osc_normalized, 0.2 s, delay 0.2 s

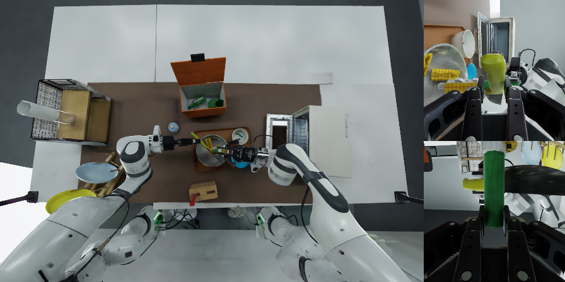R 450 -52 230, 14 99 -4, -99 15 2, 24. L 495 54 208, 8 -97 -21, -2 -21 98, 30. Camera 435 -17 874, 9 0 -100, 0 -100 0

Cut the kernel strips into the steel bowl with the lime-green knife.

[0.000, 0.000, 0.000, -0.003, -0.001, 0.003, 1.00, -0.002, 0.001, 0.002, 0.000, 0.000, 0.000, 0.99]
